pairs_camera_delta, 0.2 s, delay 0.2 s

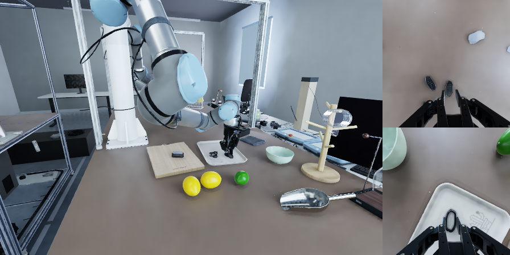R 211 146 1002, 1 95 31, -80 19 -57, 31. L -178 -103 1696, 0 95 30, 68 22 -69, 34. Camera 464, 0 -95 -31

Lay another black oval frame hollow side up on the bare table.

R: position x=-3 y=-26 z=-5 rotation rx=-0.4 ry=-0.1 rz=+0.3 grip=-31 | L: grip=+1
